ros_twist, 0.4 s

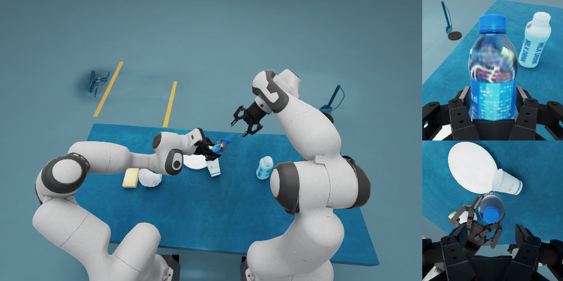R 548 -131 312, -20 59 -78, -66 -68 -34, 59. L 516 -31 186, 26 -75 -61, -95 -32 -1, 52. Camera -84 -15 1134, 57 1 -82, 1 -100 -1

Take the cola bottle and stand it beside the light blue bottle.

right_twist: {linear: {x: 0.000, y: 0.000, z: 0.000}, angular: {x: 0.00, y: 0.00, z: 0.00}}
right_gripper: {position: 0.059}
left_twist: {linear: {x: 0.000, y: 0.000, z: 0.001}, angular: {x: 0.00, y: 0.00, z: 0.00}}
left_gripper: {position: 0.038}
